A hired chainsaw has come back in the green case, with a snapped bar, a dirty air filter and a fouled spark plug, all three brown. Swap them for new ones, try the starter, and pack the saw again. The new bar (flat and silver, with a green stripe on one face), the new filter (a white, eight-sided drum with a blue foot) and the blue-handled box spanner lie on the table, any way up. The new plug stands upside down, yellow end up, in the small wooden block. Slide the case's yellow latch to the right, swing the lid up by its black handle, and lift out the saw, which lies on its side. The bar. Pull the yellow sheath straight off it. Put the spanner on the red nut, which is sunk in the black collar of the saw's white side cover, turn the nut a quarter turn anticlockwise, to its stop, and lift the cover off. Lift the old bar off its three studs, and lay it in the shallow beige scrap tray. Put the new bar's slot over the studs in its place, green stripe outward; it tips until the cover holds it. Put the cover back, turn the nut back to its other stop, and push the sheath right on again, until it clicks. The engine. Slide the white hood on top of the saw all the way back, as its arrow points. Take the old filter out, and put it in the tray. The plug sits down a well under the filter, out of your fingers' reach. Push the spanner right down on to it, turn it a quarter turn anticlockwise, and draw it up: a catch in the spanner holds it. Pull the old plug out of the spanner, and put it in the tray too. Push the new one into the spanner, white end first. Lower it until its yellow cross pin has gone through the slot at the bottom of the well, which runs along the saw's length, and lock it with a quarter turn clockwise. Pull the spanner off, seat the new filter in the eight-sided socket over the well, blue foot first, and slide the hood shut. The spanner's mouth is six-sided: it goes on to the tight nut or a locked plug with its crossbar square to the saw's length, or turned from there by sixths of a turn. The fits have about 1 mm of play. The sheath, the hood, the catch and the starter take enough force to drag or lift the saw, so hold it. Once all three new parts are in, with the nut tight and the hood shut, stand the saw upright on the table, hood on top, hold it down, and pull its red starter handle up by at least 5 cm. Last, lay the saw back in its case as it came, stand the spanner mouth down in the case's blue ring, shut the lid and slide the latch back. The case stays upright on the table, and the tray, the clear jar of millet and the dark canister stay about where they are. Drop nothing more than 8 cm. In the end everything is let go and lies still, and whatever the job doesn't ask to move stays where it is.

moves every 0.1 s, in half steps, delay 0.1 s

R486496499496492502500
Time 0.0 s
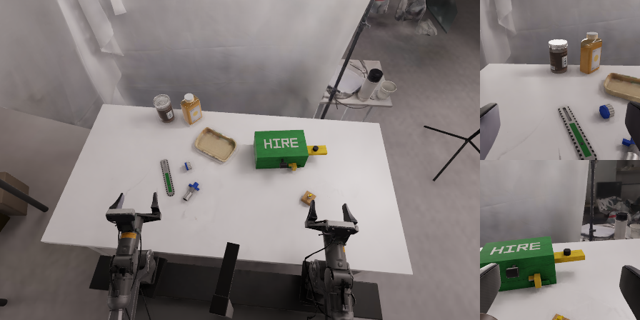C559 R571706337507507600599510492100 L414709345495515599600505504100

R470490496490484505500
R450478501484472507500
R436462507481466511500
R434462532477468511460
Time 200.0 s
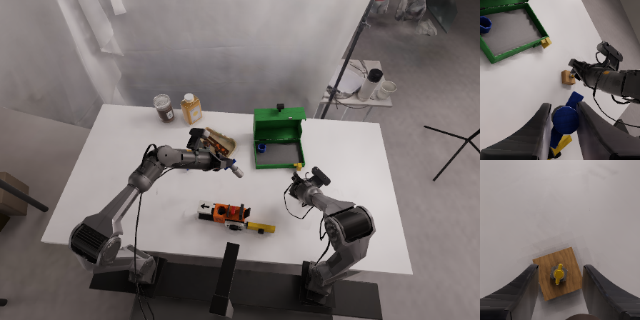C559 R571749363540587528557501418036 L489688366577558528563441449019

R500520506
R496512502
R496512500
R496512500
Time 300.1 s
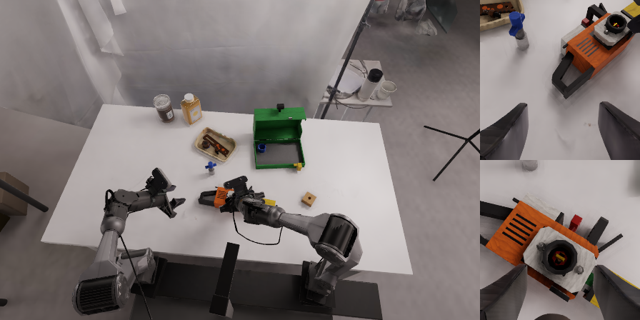C559 R496736354481583552594500534055 L444721351555571543562500421055

R498484500
R500484500
R500488502
R500494500
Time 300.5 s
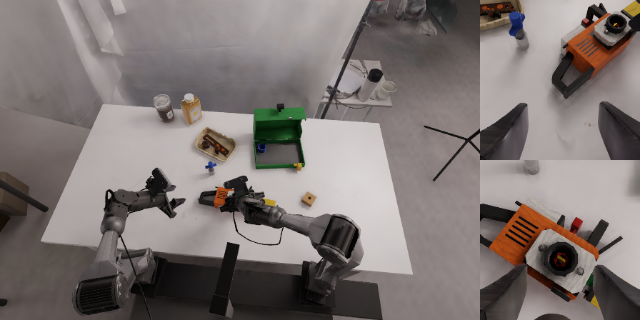C559 R496734355480582553594501535055 L444721351555571543562500421055

hold
hold
hold
R499512510500502500500
R497526520
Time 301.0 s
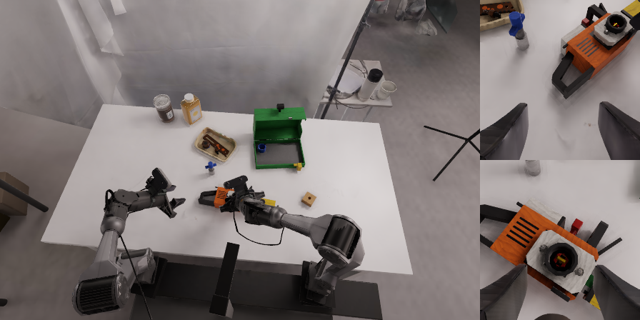C559 R496734355479582553593500536055 L444721351555571543562500421055

R494536528500504500500
R494546532500508500500
R494544530500508500500
R492538529500508502500
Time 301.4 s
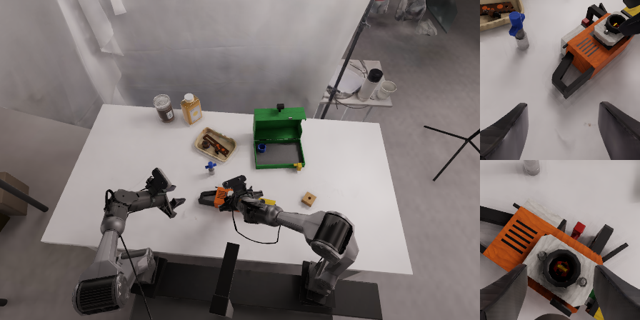C559 R495739357480582554593500536055 L444721351555571543562500421055

R493524522
R493510516
R495502512
R497502510
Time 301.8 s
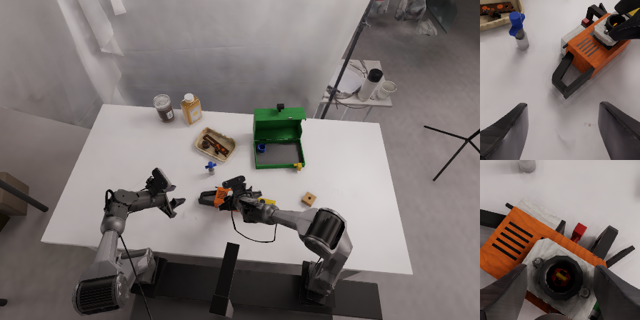C559 R494742359480582554594500534055 L444721351555571543562500421055

R497502510
R497504510
R498502508498502500460
R500502504500502500460
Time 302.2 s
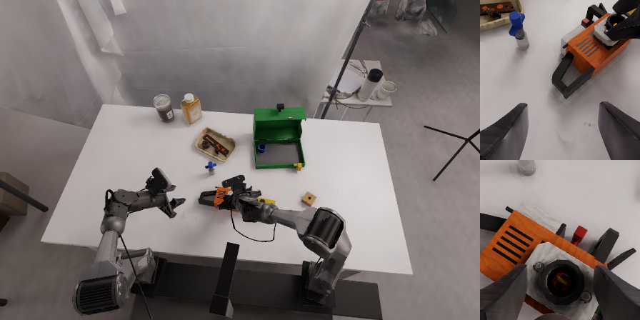C559 R494743360481581555594500533048 L444721351555571543562500421055

R500500502500500500461
R500502500498500500466
R500502500500500500467
R500502500500500500467
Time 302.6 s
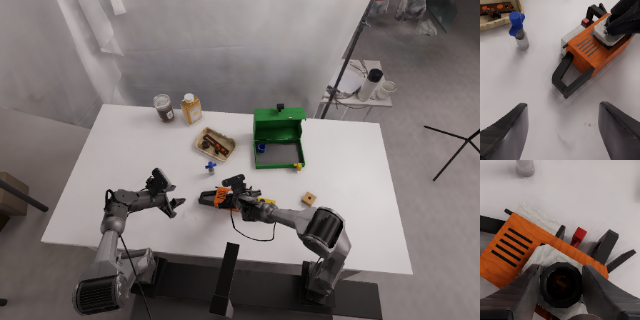C559 R494743361481582555594500533035 L444721351555571543562500421055

R500474500
R502448500
R504412502
R502378506
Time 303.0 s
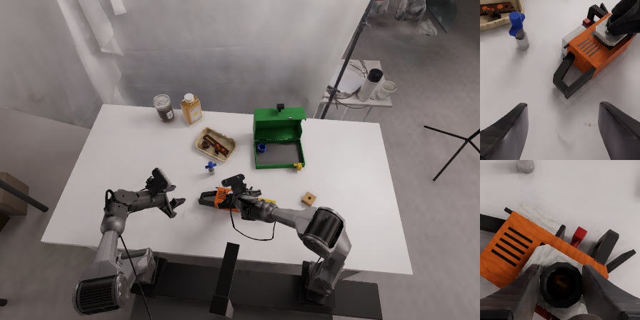C559 R495741360483584552595499533035 L444721351555571543562500421055

R514390533502498500490
R527420557500496500490
R538448568498494496490
R546464572498494496490
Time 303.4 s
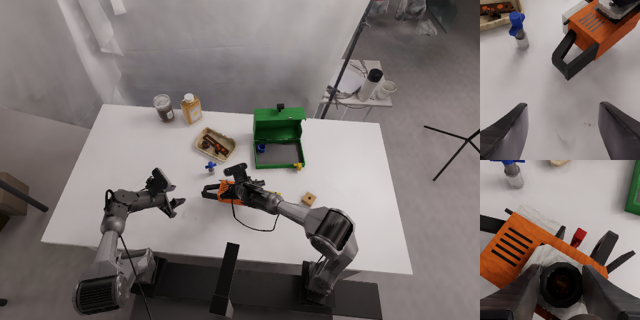C559 R499731365486586550595497532035 L444721351555571543562500421055

R544470572498492496490
R542474572498492498490
R527472557500492502490
R529468556502492504490
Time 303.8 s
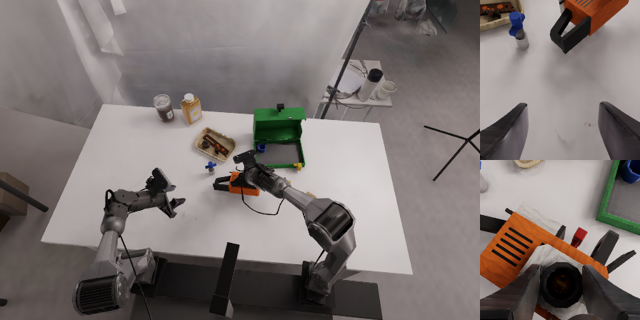C559 R508732376490589544594494534035 L444721351555571543562500421055

R533466560504490506490
R542466568504488506490
R531464556506490506490
R533464556506490506490
